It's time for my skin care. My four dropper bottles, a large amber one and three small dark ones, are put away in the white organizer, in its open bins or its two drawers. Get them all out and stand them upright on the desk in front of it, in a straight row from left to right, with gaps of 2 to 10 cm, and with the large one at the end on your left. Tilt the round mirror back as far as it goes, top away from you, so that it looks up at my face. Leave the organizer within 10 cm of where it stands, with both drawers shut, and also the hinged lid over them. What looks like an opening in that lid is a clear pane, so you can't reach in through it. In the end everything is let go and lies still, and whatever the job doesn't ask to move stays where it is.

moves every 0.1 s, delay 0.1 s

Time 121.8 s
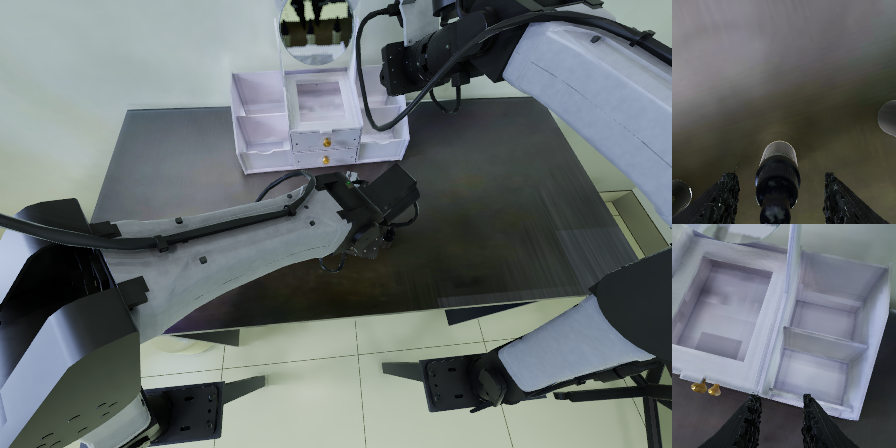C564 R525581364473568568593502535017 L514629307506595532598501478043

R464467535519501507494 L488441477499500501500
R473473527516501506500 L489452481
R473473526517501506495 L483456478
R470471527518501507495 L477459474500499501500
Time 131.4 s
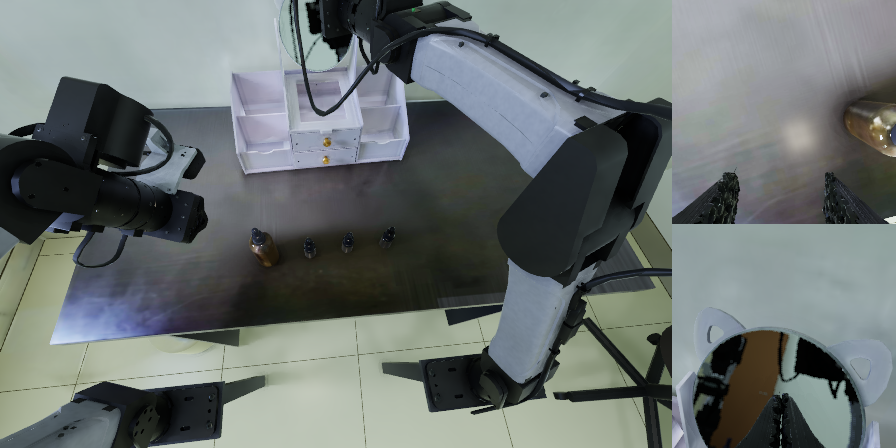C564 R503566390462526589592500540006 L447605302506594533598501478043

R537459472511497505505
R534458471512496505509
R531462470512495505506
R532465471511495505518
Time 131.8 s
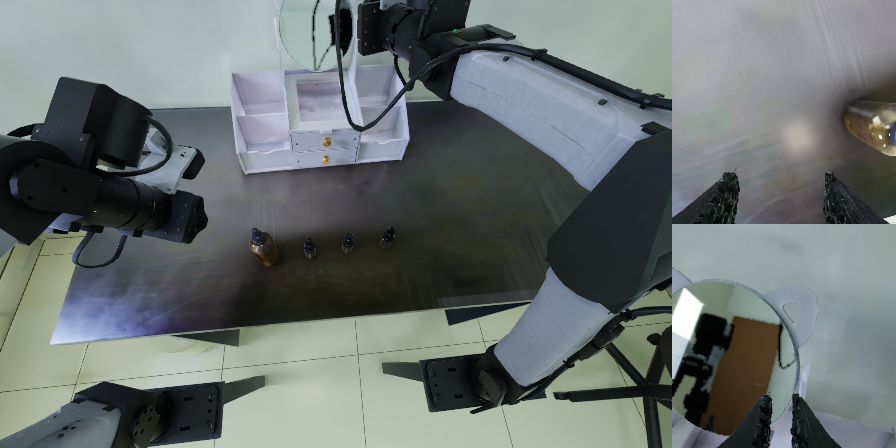C564 R518570386463527589593500538013 L447605302506594533598501478043

R532467472511496504518
R531468472510496504510
R530469471510496503521
R529469471510495503521
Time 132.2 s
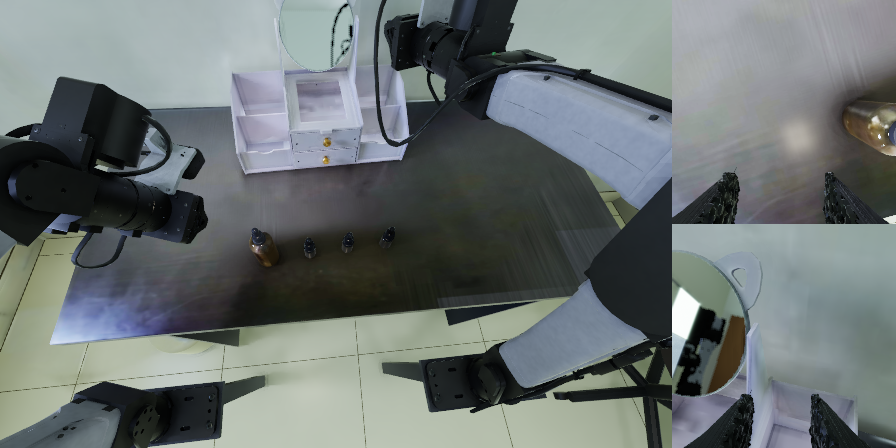C564 R532573382464527589593502537035 L447605302507594533597501478043

R525469472510495503511
R516467475510495502500
R509467476510495502509
R505467476510495502509
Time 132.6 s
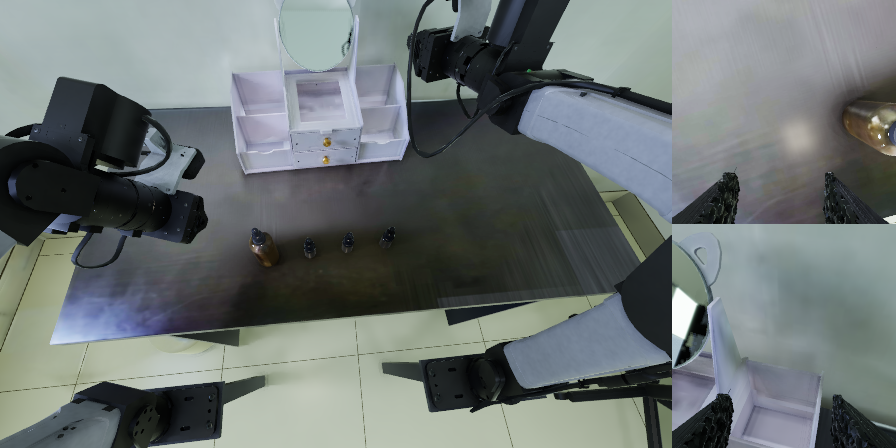C564 R543575379464526590593503536052 L447605302507594533597501478043

R505469477510496502505
R505468479510496502500
R502468480510496501500
R500468481509496501500
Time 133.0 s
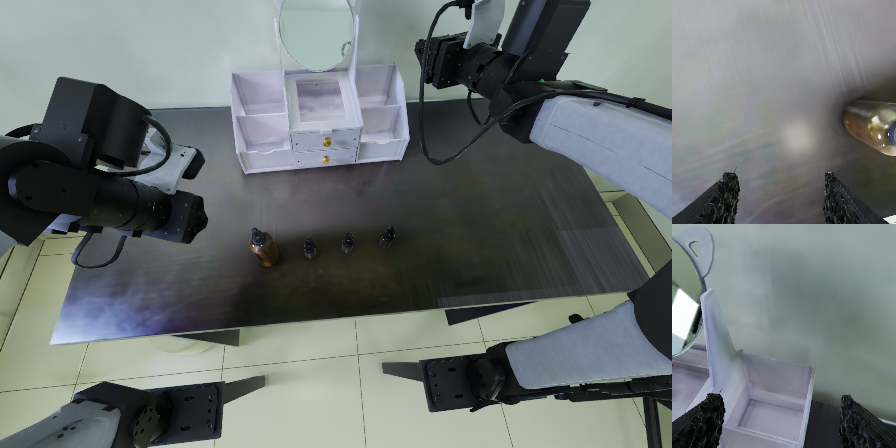C564 R547575376464526590593503537059 L447605302507594533597501478043

R500468481509496501500
R500468481509497501500
R501469481509497501500
R498469482509497501500
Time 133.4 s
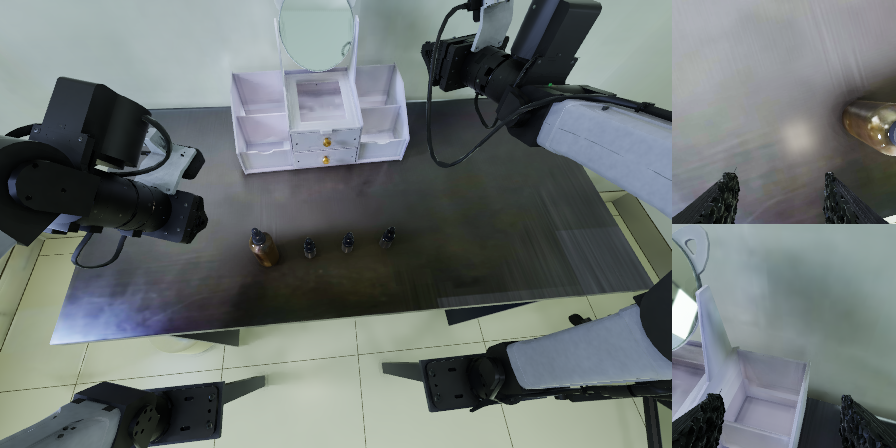C564 R550576375463525589593503537059 L447605302507594533597501478043

R495468483509497501500
R493468484509497501500
R492468484509497501500
R493468484509497501500
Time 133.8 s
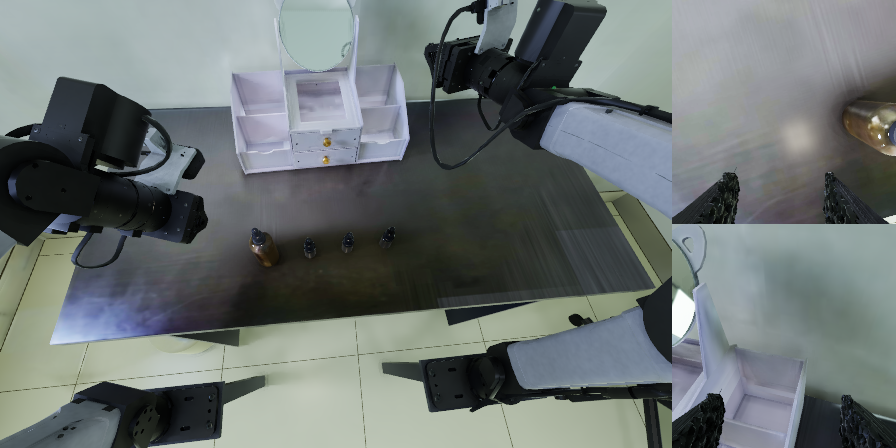C564 R551576375463525590593503537059 L447605302507594533597501478043

R493468485508497501500
R492468485508497501500
R493468485508497501500
R493468485508497501500
R493468485508497501500
R493468485508497501500
R493468485508497501500
R493471486508497501500
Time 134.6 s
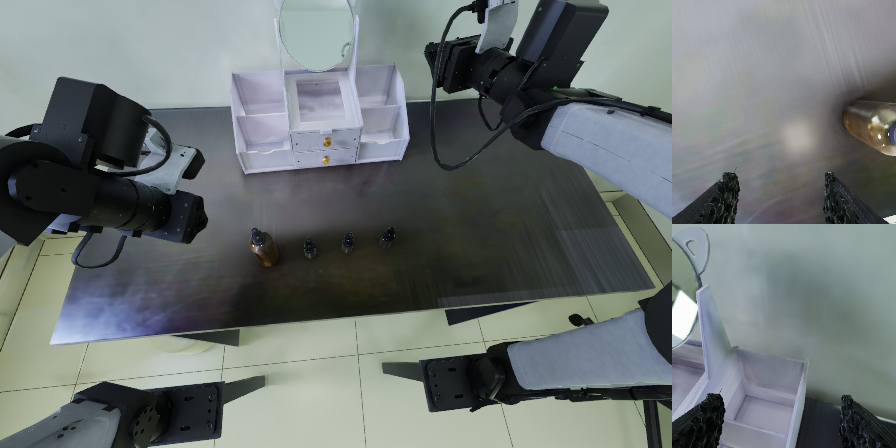C564 R551574374463524590593503538059 L447605302507594533597501478043

R494478490506498501500
R496489495503499500500
R497498498
R498500498
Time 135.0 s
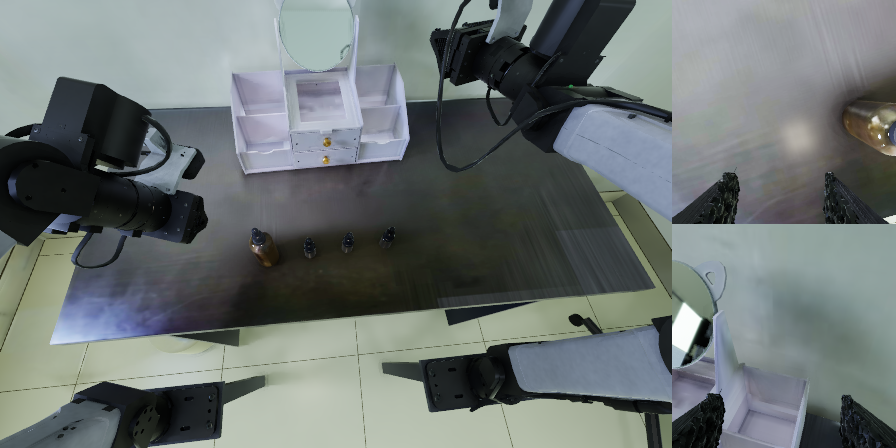C564 R550568372461518590592501539059 L447605302507594533597501478043

R498499498
R498500498
R497500498
R497499498
R498500498
R498499498
R498500498
R497500498
R498500498
R498500498
R498500498
R498500498
R498500498
R498500498
R498499498
R498498499
R498498499
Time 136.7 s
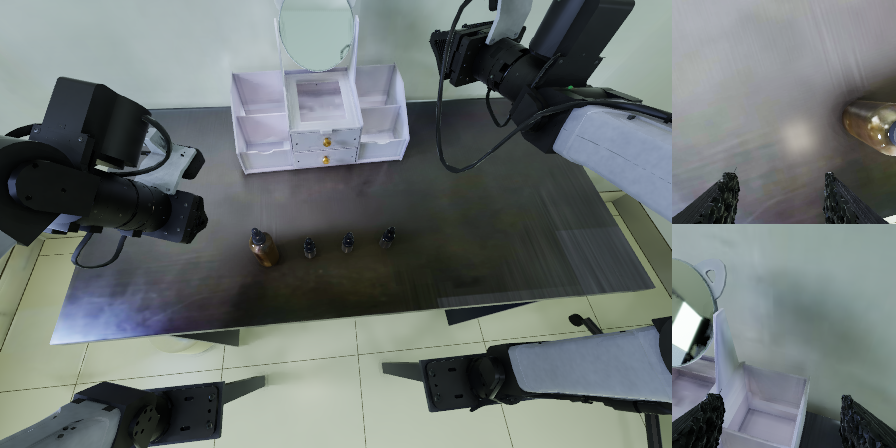C564 R550568371461518590592501539059 L447605302507594533597501478043

R499499499
R499499500
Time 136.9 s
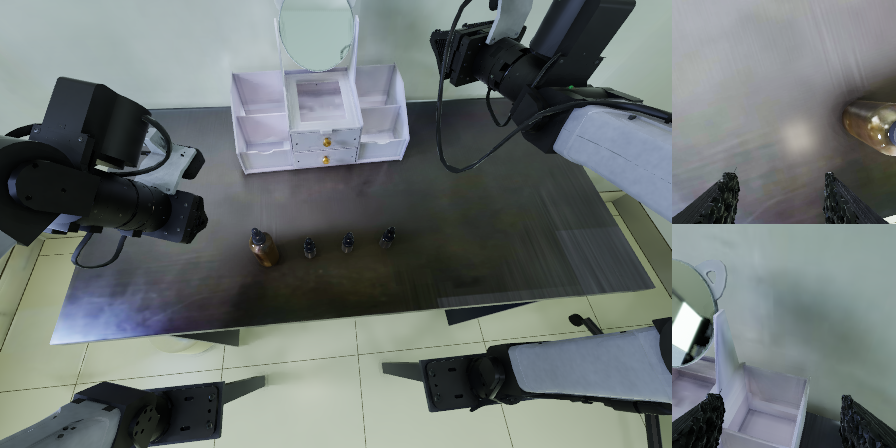C564 R550568371461518590592501539059 L447605302507594533597501478043

done
